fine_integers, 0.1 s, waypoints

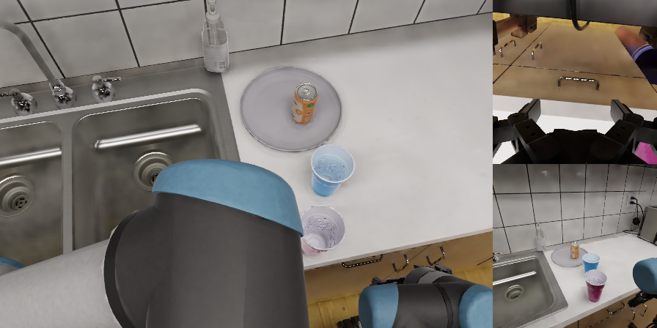R 698 122 34, 2 40 -92, -100 -7 -5, 85. Camera 357 -4 890, 9 46 -88, 98 -20 0
69786,12163,3360,-20668,18988,3750,8494

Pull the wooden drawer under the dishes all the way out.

69500,14910,-3153,-19883,19554,4479,8494
